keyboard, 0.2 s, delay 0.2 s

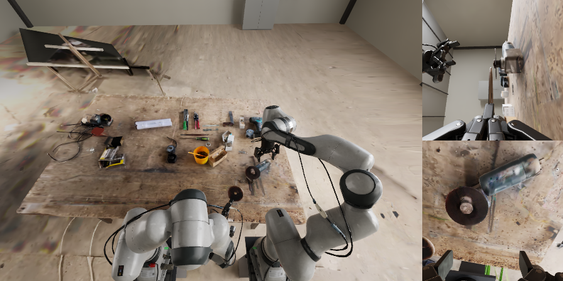R 331 925 578, 6 94 -34, 99 0 17, 89. L 112 1056 373, 51 2 86, -2 100 -1, 1. Camera 1149, -1 78 63, 100 1 0

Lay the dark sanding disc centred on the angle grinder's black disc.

R> x1 L> d19 w19 e3 x1
